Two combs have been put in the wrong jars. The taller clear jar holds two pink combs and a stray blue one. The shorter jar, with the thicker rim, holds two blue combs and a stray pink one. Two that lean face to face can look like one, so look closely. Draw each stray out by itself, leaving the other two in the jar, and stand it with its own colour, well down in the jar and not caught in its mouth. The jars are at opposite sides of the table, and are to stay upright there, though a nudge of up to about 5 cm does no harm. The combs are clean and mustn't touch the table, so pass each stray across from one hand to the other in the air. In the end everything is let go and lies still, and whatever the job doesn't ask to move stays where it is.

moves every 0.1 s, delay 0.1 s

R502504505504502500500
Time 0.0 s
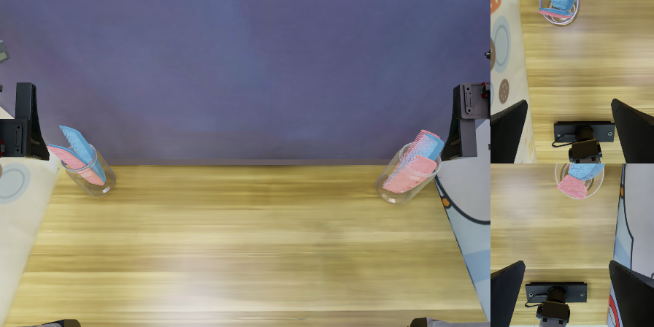C558 R590604320500589546600500500087 L411601319501587548600499499087

R503508511508505499500
R504513515514508498490
R506513515518512498490
R506513515520514499487
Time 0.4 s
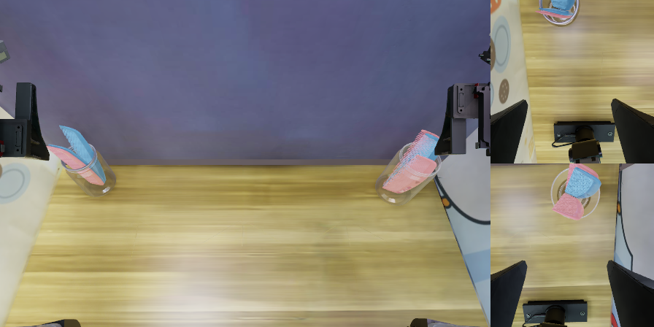C558 R592609326503583555600499496080 L411601319501587548600499499087

R506516516520516499492
R506518517520516500489
R506518515518516500493
R505511508512513501500
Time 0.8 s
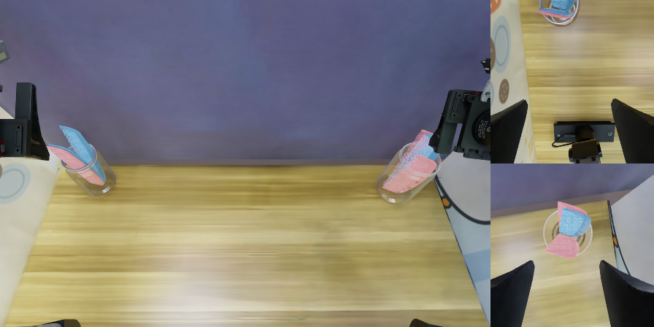C558 R594615335513567573599499483065 L411601319501587548600499499087

R505508506511511501493
R506504508512510500493
R504504507511509500500
R503503505510508500500
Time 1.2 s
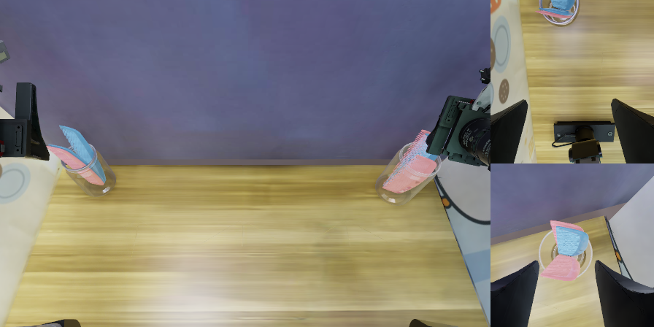C558 R596620339521557579597501474057 L411601319501587548600499499087

R503501503508507500500
R503499501507506500495
R503497503507506500495
R502497503508506500500
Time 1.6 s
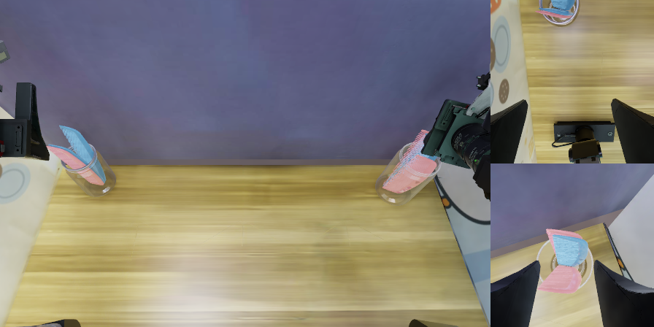C558 R597623341526552582595502469054 L411601319501587548600499499087

R502499504508506501500
R502499502507505501500
R501496500505504501500
R500494499504503501500
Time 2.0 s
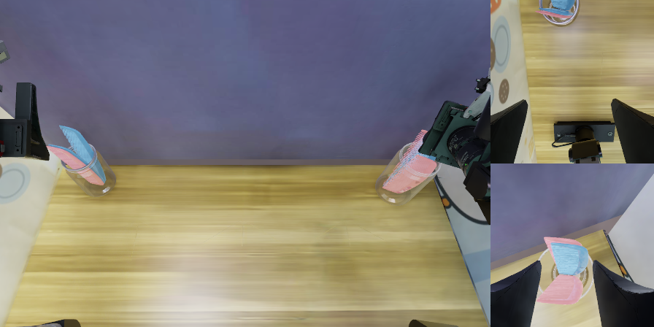C558 R598624343529547583594503465053 L411601319501587548600499499087

R499493499504502501500
R499493499503502500500
R499493499503501500500
R500493499503501500500
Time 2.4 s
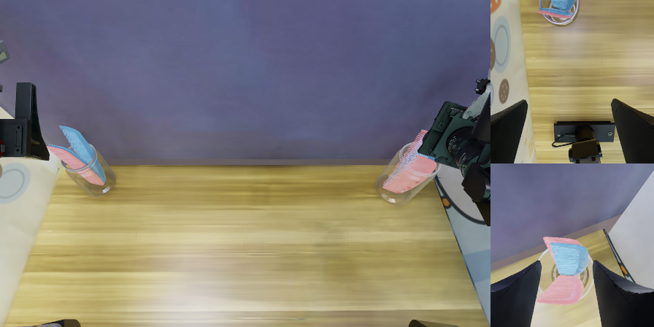C558 R598624343530547583593503464053 L411601319501587548600499499087

R500495499
hold
hold
hold
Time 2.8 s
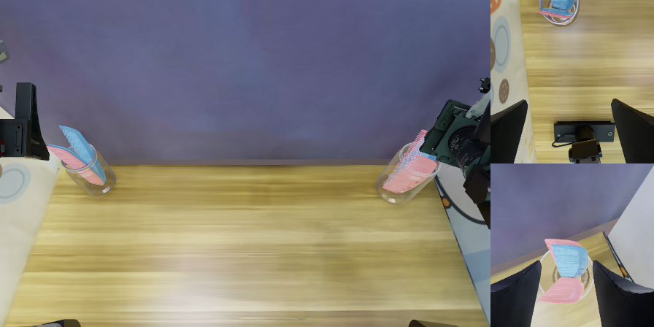C558 R598622342531545584593504464053 L411601319501587548600499499087

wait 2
R502507503
R504513505500501501500
R504517505
R504518504497501501500
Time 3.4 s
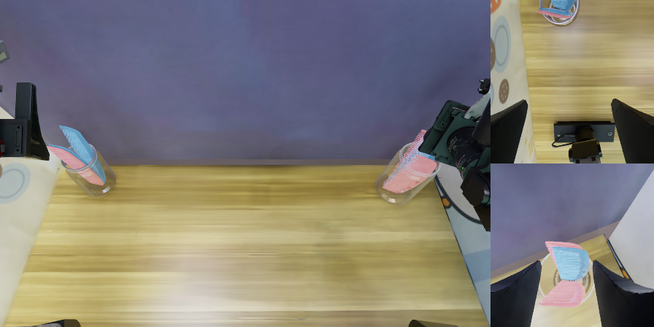C558 R598623343531543585593505464053 L411601319501587548600499499087

R504517504497501501500
R505515505497501501500
R505514506
R505515506498501501500
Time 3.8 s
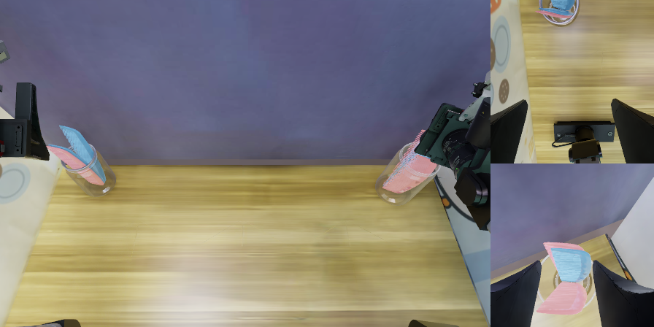C558 R598627345531543585593505463053 L411601319501587548600499499087

R506514505
R506513503497502501500
R505511502497501501500
R504508501
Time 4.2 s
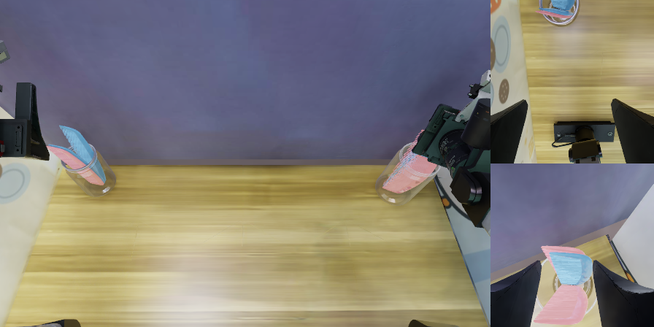C558 R599629346531544584593505463053 L411601319501587548600499499087

R504506501
R504506501
R504506501
R503505501
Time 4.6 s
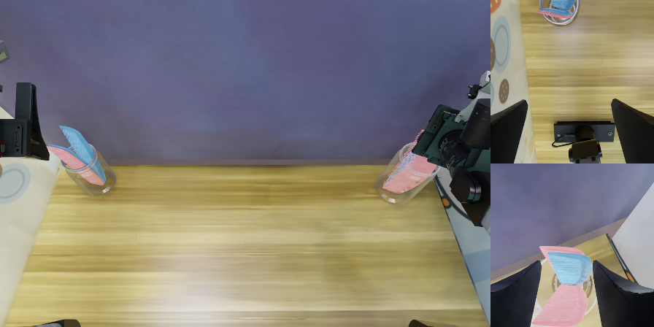C558 R599630346532544584593505462053 L411601319501587548600499499087

R501503501
hold
hold
hold
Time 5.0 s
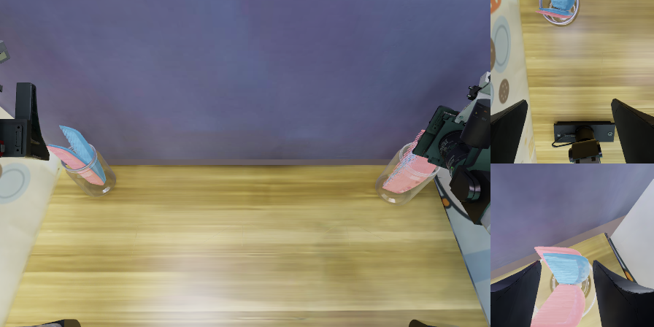C558 R600631346532545583592505462053 L411601319501587548600499499087

R502499503
R503499505
R503499506
R501495506
R501492505
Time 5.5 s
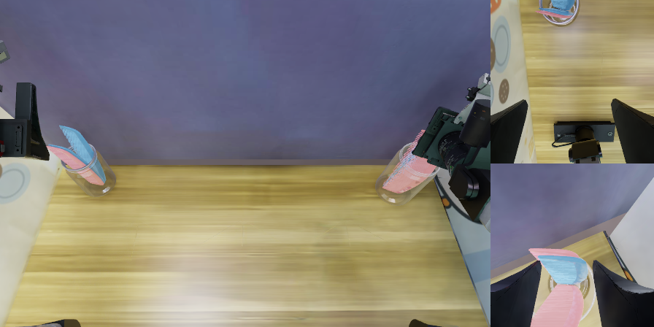C558 R601633347532547582592505461053 L411601319501587548600499499087

R500491505
R500490504
R500490504
R500490504
R500490504
R500492503
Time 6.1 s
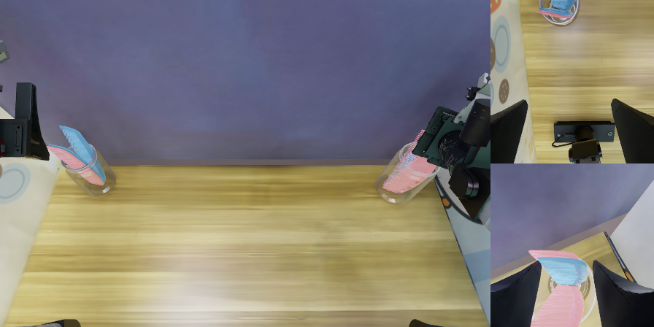C558 R601632347532547582592505461053 L411601319501587548600499499087

R500495502
R500498501
R500498501
hold
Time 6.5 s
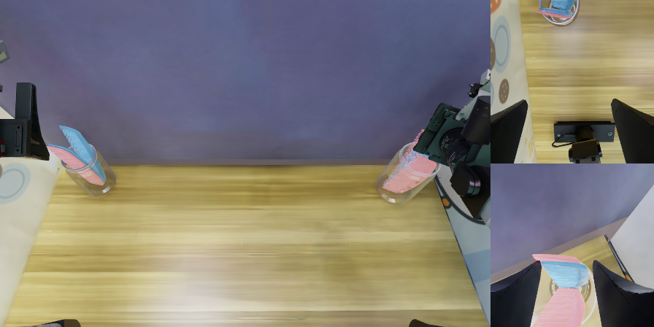C558 R601631348532546583592505461053 L411601319501587548600499499087

hold
hold
hold
R500500500500500500484
R500500500500500500484
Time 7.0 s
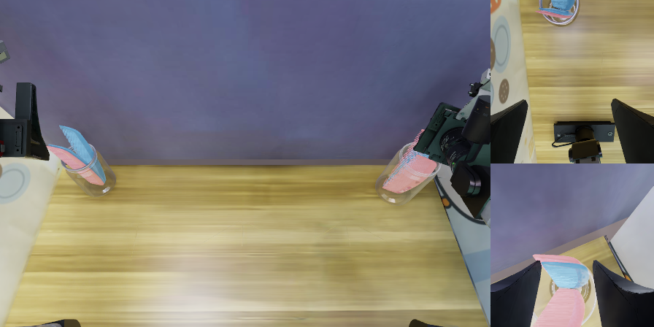C558 R601631348532545583592505462049 L411601319501587548600499499087

R500501500500500500491
R500500500500501500492
R500501500500501500492
R500500500500500500492
R497493498501500499490
R494486497502500499490
R494466497
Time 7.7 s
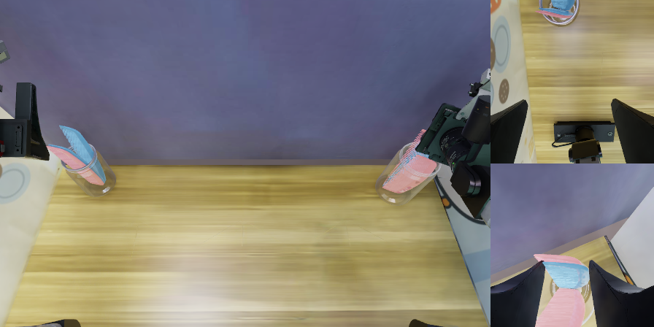C558 R601631348532545583592505462045 L411601319501587548600499499087

R493447497501501498490
R495437500502501498490
R497439500503501498490
R499464498
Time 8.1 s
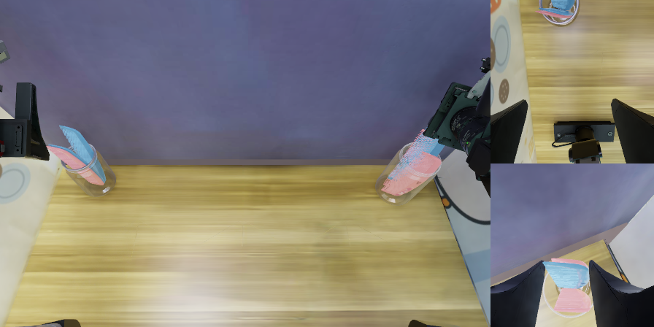C558 R599616348531546583593504463045 L411601319501587548600499499087

R499487498
R499503497
R499505497
R499504497
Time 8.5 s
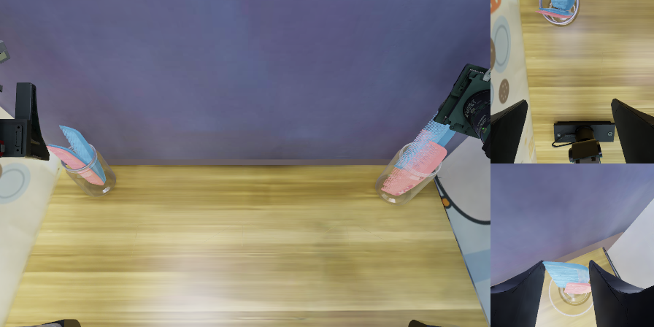C558 R599609349532543584593505463045 L411601319501587548600499499087

R499504497
R500503498
R500502499
hold
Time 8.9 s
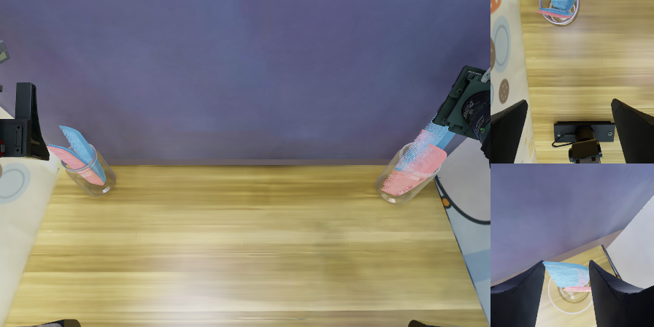C558 R599609348533545583592504462045 L411601319501587548600499499087

hold
hold
hold
R502489499 L506501500500498496500
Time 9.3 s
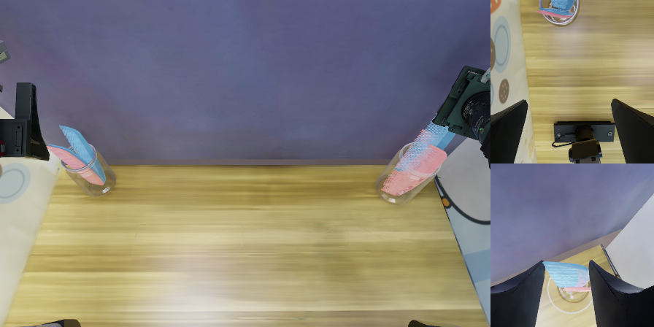C558 R599609348533545583592503462045 L411601319501587548600499499087

R504477499499500500490 L512502501501496492500
R506461503501499499490 L519503501501493488500
R506452505502499498490 L524503501502492485500
R506456504502498498490 L526501500503493485500
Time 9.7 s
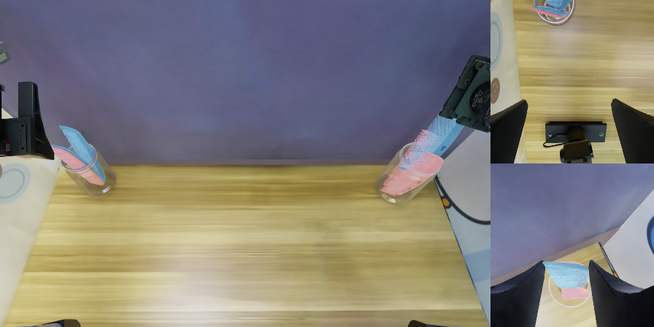C558 R599603348533547582592502462045 L413602320504588548600493505087

R504458505 L528499499503492484495
R502458506 L530498498503492482495
R500460507501498499490 L529498499503492483500
R492462505501498503490 L532499499503490480500
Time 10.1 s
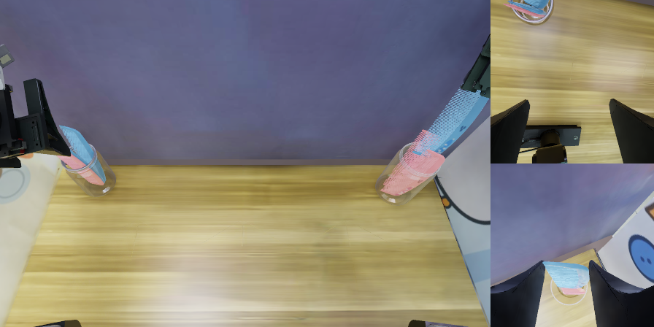C558 R600589349533547582592501462045 L419604320511586550597479513082

R484465502501499508490 L536500499503489478500
R471474499503499515490 L539500498503488476495
R461482497505500521490 L540500497502488474495
R470492497504500518490 L530498496501491481500
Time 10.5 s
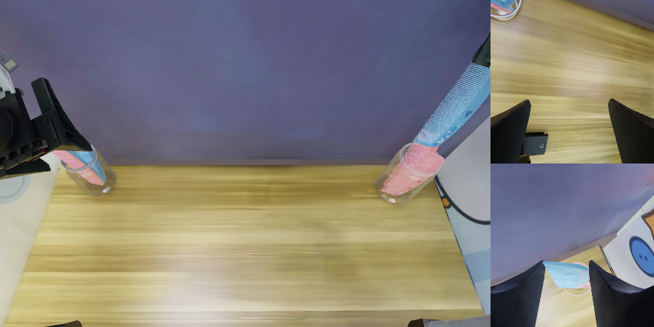C558 R595579348529551581592506462045 L428605321521581555589461523079

R468497497504501520490 L530498496500491481500
R463502494503501522490 L531499498501490480500
R469501494503501519490 L526499497500492483500
R467503491503502521490 L527499495500492482500
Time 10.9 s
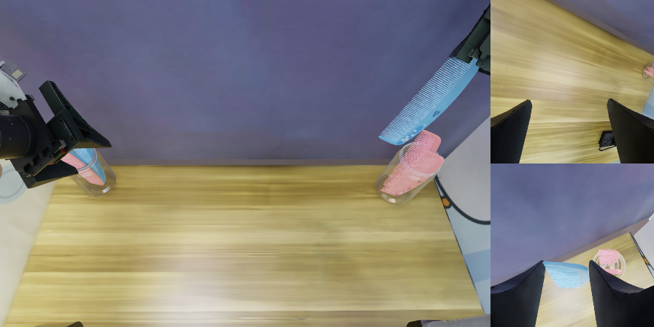C558 R584578347520553582590524463045 L436607322529575559578446531078

R464508486502502523490 L529499498501491480500
R469506487502501519490 L525500496500493483500
R467506488503501521490 L526499495499492482494
R464508489504502522490 L528499497500491481494
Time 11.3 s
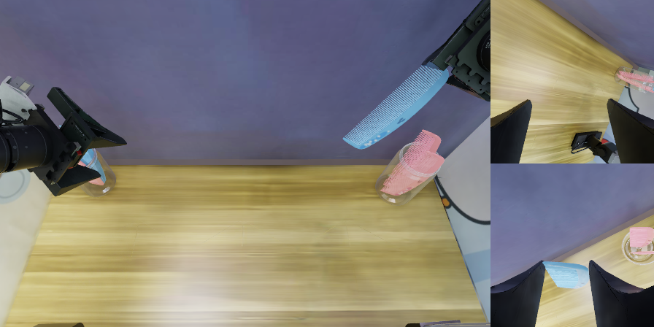C558 R574581344511556582583540461045 L443608322535569563565434536077

R468509489502501520490 L524500496500492483500
R468510489502502521490 L524500496499491482500
R465512489503502523490 L525501497499490482500
R469512489502501520490 L521502497498491484500
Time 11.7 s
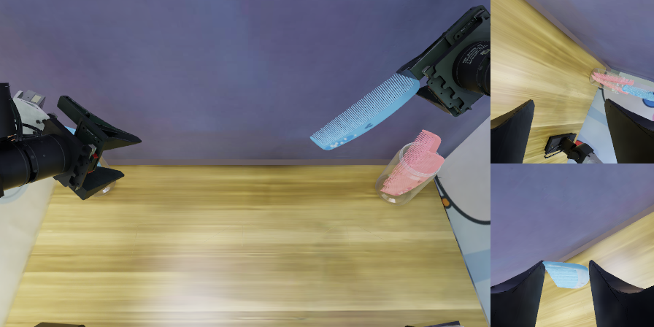C558 R564585342502555583574555462045 L451608322541561568550423539073

R469513487501502521490 L519503498498489484495
R466515488501502522490 L520502500499488483495
R470515488501501520490 L518503499498489485500
R470516488501502521490 L517503500498488485500
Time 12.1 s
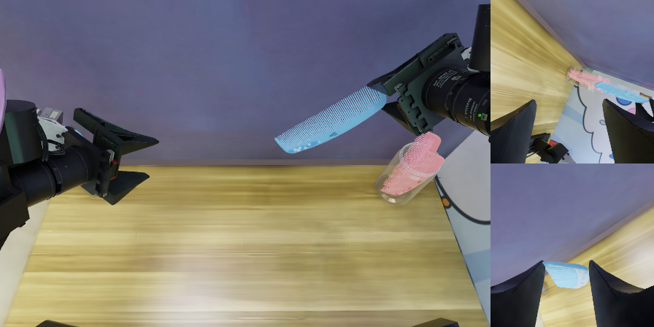C558 R553590339492553584562569462045 L459609322546553571534415541068

R467518488501502522490 L518503502499487484500
R470517488500502520490 L515504501499488485500
R472519488499502520490 L513504501498488485500
R471521489500503521490 L514503502499487484500
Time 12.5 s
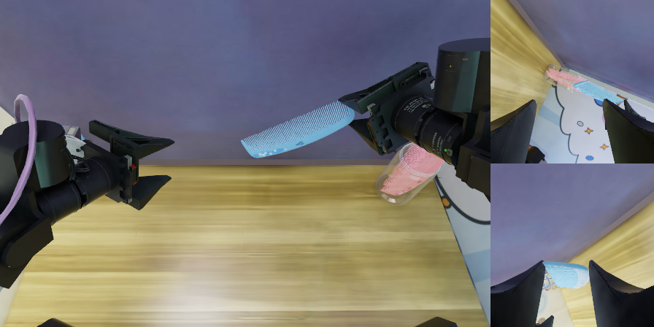C558 R542596336482550585548580463045 L466611322547545575517411543068

R475520489500503519490 L513503502499488486500
R478520490499504518490 L508504502498489489495
R481517492499504516490 L504502504499490491495
R483516492499503515490 L503500503500492492500
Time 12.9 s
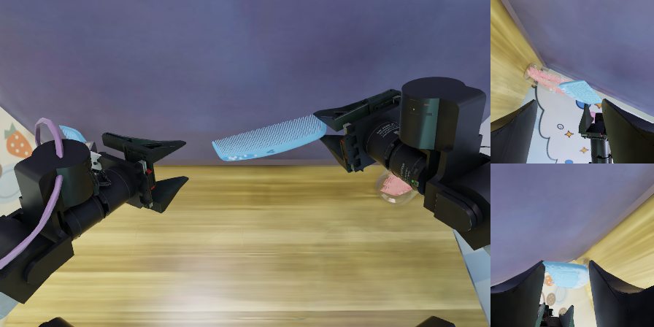C558 R532603333473545585532588464045 L472612322547540579502410544065

R487514493500503512490 L502501502500493494500
R492510494500503509490 L501501501500495496500
R495508495500503508490 L500500501500496497500
R496506496500503507490 L499500500500497499500
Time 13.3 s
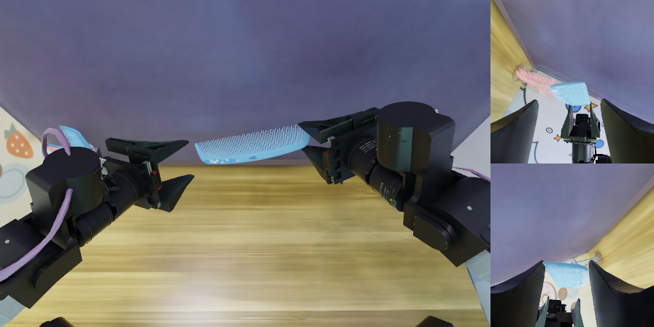C558 R527607331470542585522590463045 L473612322545537581494411544064

R496507496500502506490
R496506496501502506490
R497507496501501506490
R497507496500501505490
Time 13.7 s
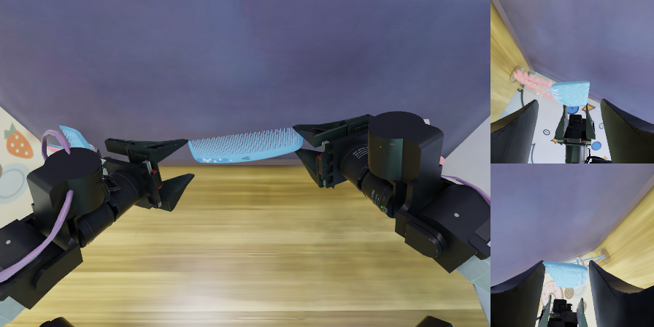C558 R524609331468540586516591463045 L473612323544537582493411544064

R497506496500501505490
R499504496501501504490
R501504497
R503502498
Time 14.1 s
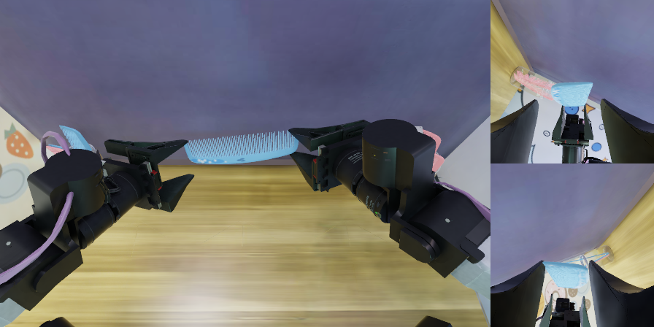C558 R523610330467539586513592463045 L473612322543537582493411544064

R502500498
R502500498
R502500498
R502501498
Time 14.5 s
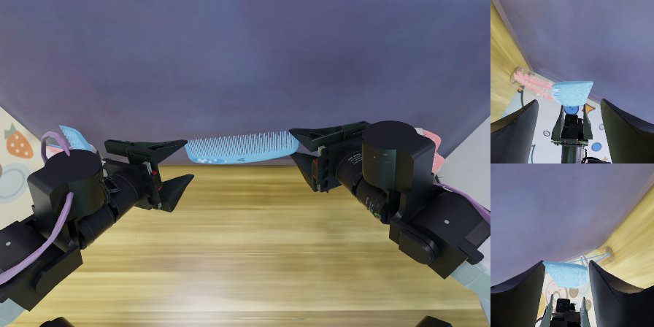C558 R523610330467539586512592463045 L473612322543537582493411544064

R501501498
hold
hold
hold
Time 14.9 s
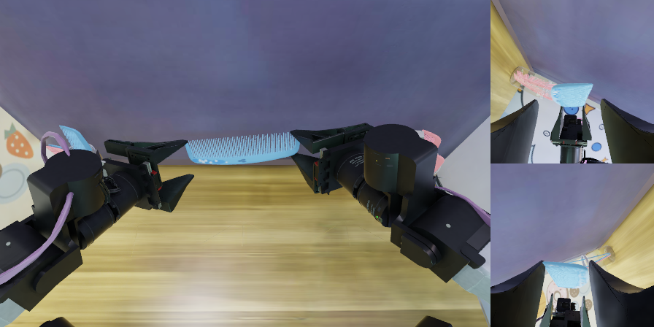C558 R523610330467538586511592463045 L473612322543537582492410544064

hold
L501501505501501498495
L502502509501501498495
L502505511500502498500
L501508510
L501508509
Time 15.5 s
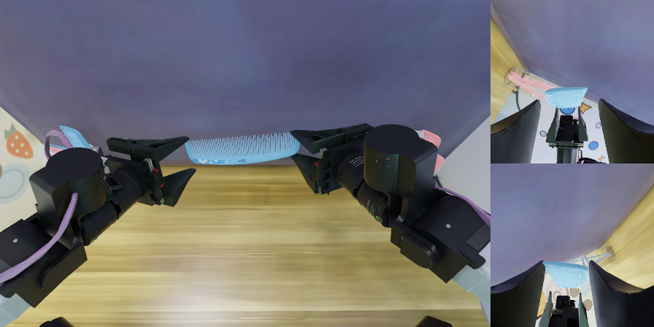C558 R523610330467538586511592463045 L473612324544534583490410542060

L503507508
L503507509499501499500
L503507510
L501507508
